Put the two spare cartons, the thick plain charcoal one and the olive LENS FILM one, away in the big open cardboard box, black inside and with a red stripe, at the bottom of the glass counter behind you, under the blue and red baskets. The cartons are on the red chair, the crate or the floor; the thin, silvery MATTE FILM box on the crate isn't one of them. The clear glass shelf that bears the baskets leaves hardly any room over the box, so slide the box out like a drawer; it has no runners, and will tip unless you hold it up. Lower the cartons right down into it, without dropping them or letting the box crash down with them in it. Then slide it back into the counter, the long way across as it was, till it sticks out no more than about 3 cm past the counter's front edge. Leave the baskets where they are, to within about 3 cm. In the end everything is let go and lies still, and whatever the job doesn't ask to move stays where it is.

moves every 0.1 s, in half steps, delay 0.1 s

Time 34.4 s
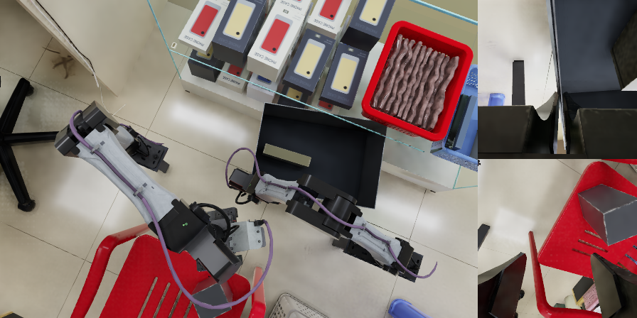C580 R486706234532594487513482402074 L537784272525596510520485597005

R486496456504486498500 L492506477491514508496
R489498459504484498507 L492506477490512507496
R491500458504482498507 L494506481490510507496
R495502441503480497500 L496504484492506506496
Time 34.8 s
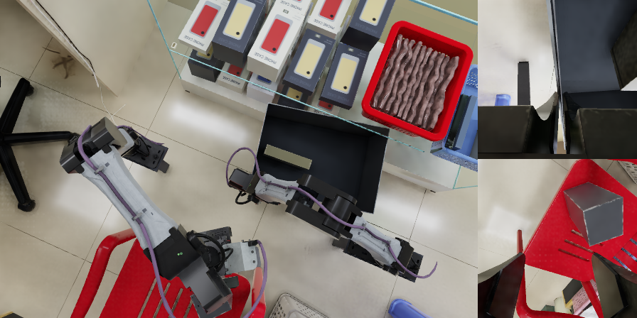C580 R484708222533594488518482403079 L537784271524597508525486596005

R489500459504484498500 L498504490493502503496
R488506462504482500500 L499502494
R492508462506480498500
R494514446506478498500
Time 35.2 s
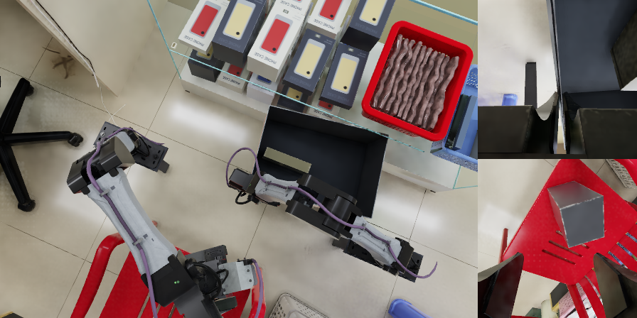C580 R482711210534593489524480405081 L536784269522597504527490596005

R491512465506482498500
R490522472508480499506
R495528478510476498506
R501532471510476498500
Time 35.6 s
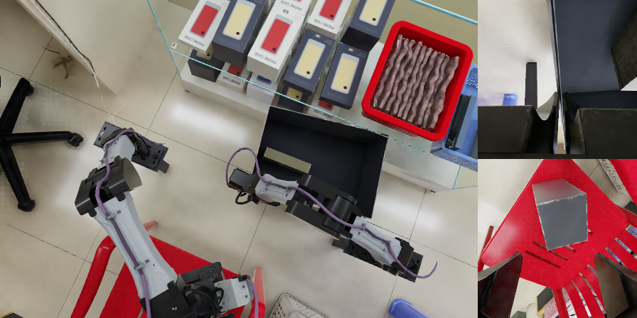C580 R481716200535593491531480407084 L536784269522597504527490596005

R497530482510480498500
R496530500511484500500
R500522515510488498500
R503518518509490496500
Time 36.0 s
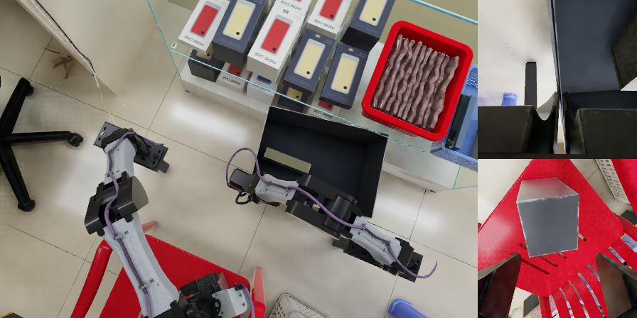C580 R480723193536593495538481410086 L536784269523597503527490596005

R503520518507494497500
R501524517510494498500
R501528517508496499500
R503524512507496497500
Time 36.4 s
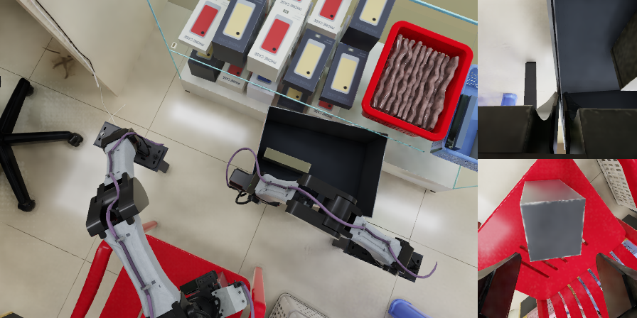C580 R480726194536593498541482411086 L536784269523597503526490596005

R503522512507498497500
R502520510507498497500
R501518513507498497500
R502514514507498497500
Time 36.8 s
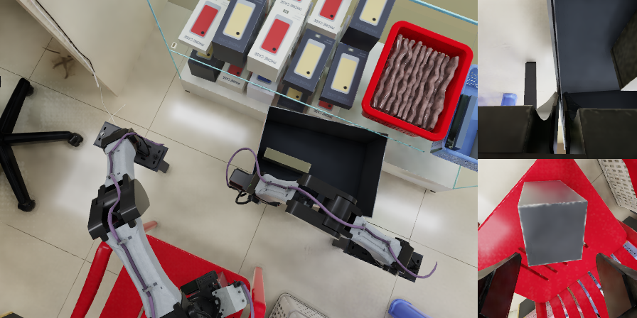C580 R480728193536593498542482411086 L536784269523597503526490596005

R503510516507498497500
R503508516507498497500
R503508516507500497500
R501508517507500497500
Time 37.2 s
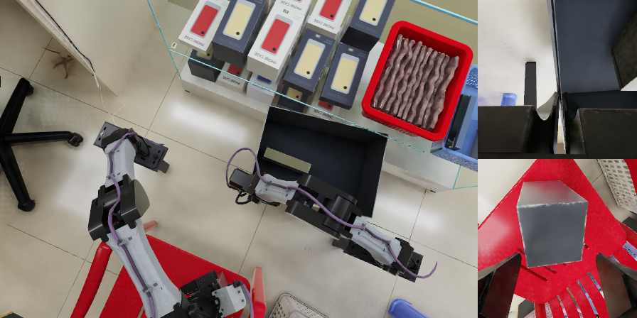C580 R480729193536593499542482411086 L536784269523597503526490596005

R502506514506500498500
R501500508
R502494504
R500492500
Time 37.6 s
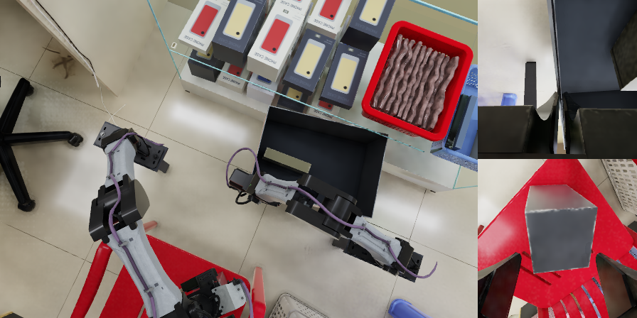C580 R480731195537593502542485411086 L536784269523597503526490596005

R500492500
R500492500
R500492500
R500492500
R500492500
R499492498
R500494500
R496494495
R493496488498498501500
R493504490
R495512489
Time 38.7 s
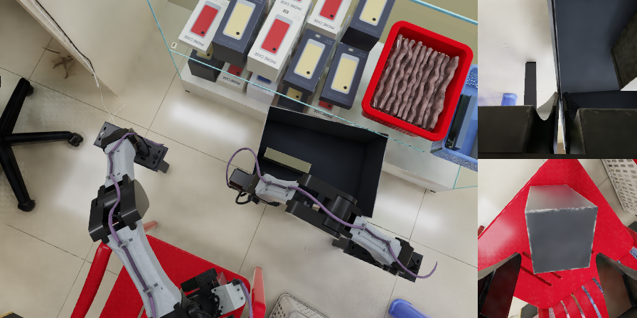C580 R480731195537593502542485411086 L536784269523597503526490596005

R504516483
R509518481
R507528482503496503500
R507538482506496504500
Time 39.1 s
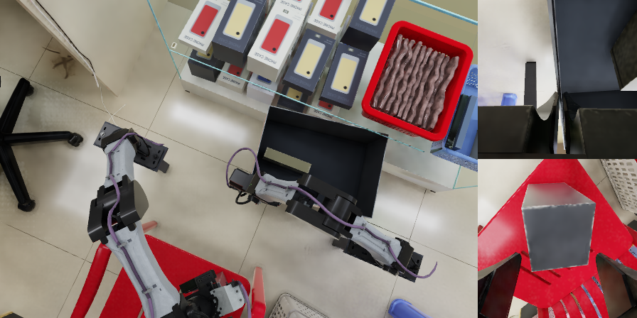C580 R480731194537593500542484411086 L536784269523597503526490596005

R501558493515498509500
R496572506525498513500
R492578512530498515500
R490590517533498516500
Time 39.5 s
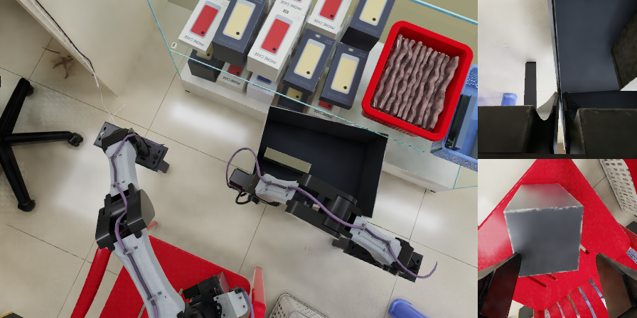C580 R481733191536593503542487410086 L536784269523597503526490596005

R490586517528498514500
R490582517523498512500
R490580517517498510460
R490580517517498510460
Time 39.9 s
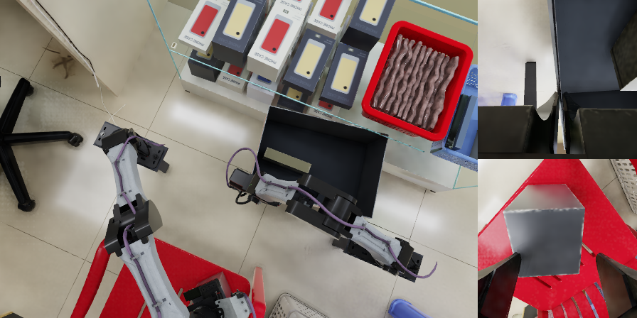C580 R481734191533594510542494409079 L536784269523597503526490596005

R494578507512496508460
R502576490504496505460
R503576488503496503460
R502576488503496503477
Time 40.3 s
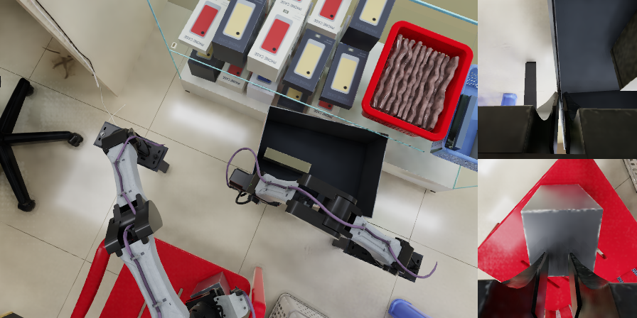C580 R480734194532594514542500409022 L536784269523597503526490596005

R500576496507496506500
R497574499507496506500
R497574499507496506500
R497574499507496506500
R497574499507496506500
R497574499507496506500
R494558502507496506500
R492544508507496506500
R485522522507496506500
R477502538507496506500
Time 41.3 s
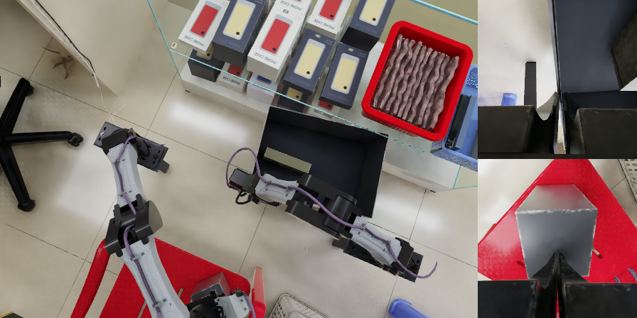C580 R480734193533594512542497409000 L536784269523597503526490596005

R467476555507496506500
R457450573509498507500
R463454561509500507500
R476460536504500505500
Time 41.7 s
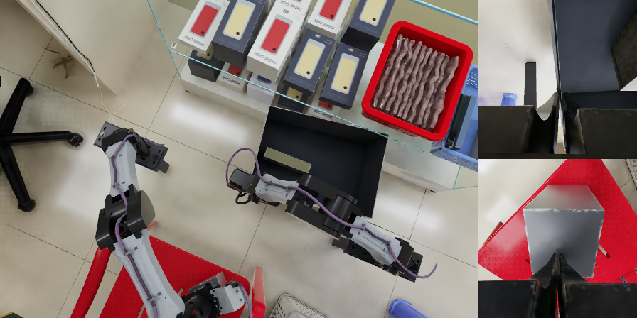C580 R477733199532594514543499410000 L536784269523597503526490596005

R486466517
R487472516
R487472516
R487474516
R487474516
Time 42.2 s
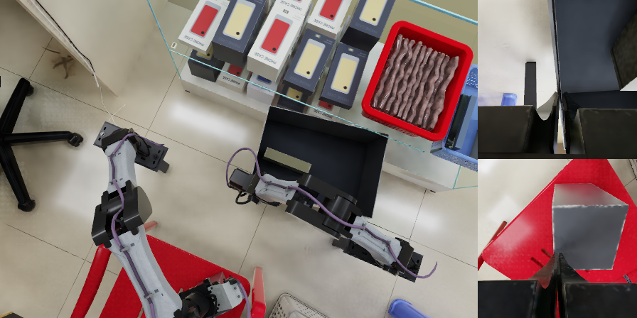C580 R476731201531594515543500410000 L536784269523597503526490596005

R488480514
R491490508
R493500505
R494506501
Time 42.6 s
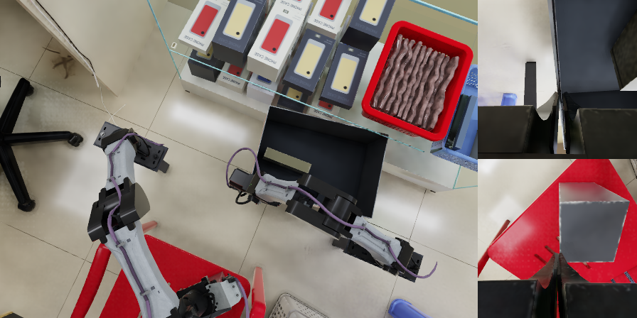C580 R476728202531594515543500410000 L536784269523597503526490596005

R497504497
R498504496
R499504498
R501504497
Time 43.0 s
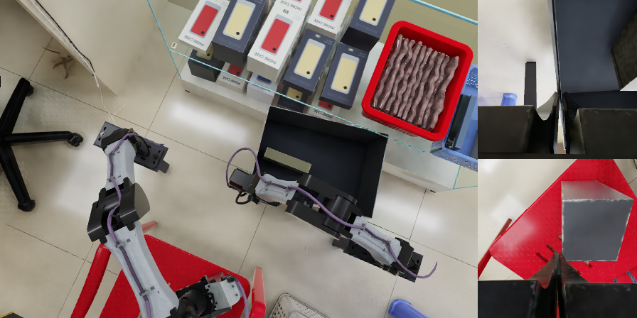C580 R475728203530594516543501410000 L536784269523597503526490596005

R501504497
R501504497
R501504497
R501504497
R501504497
R501504497
hold
R507504486494500496540
R515504474489500494540
R522506465483498492540
R527508456478498490540
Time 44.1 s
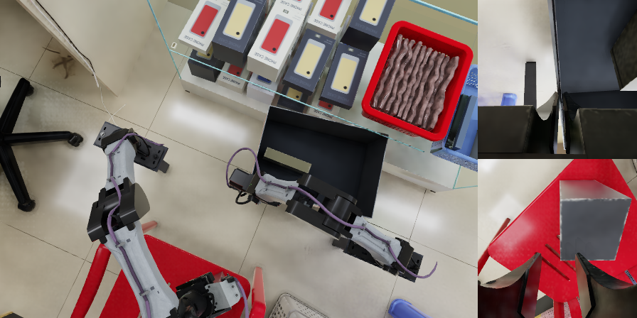C580 R475728202531594514543499410041 L536784269523597503526490596005

R530508453477498488540
R531508450475498487524
R528510458480498489506
R522518469483500492500
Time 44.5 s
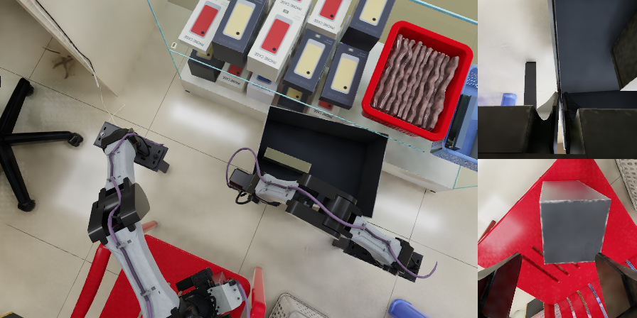C580 R477730197534594507544491410085 L536784269523597503526490596005

R518520477488500492500
R515526485491500493500
R519514474491500493500
R523506468489500494500
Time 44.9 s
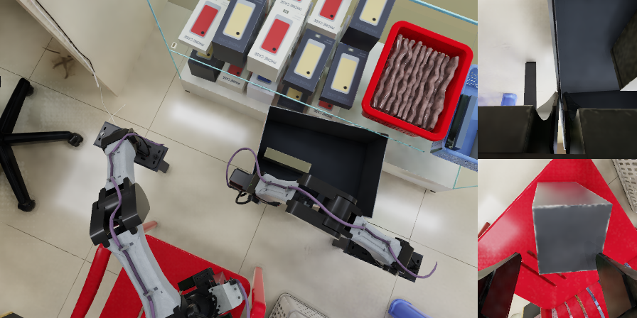C580 R478734196535594506544490411086 L536784269523597503526490596005

R522512469494500496500
R522522471499500498500
R517544480505500502500
R509558496513500505500
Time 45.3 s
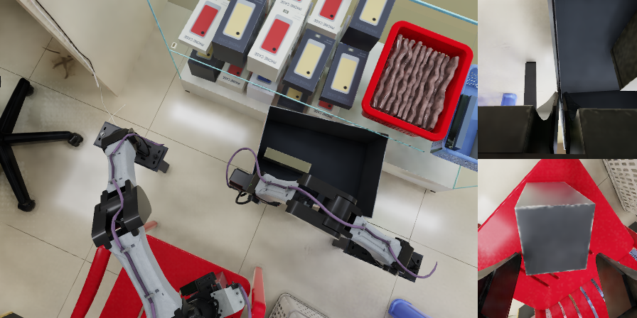C580 R480734192536593503543486411086 L536784269523597503526490596005

R506558504516500506500
R507548501512500503500
R506534504510500502500
R506528504508500503500
